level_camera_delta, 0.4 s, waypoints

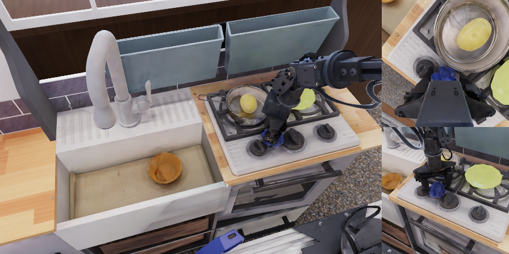R 173 446 326, -1 100 2, 50 -1 86, 48. Camera 482, 0 80 60, 100 -1 0

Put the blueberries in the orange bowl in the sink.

R501507497497500498501
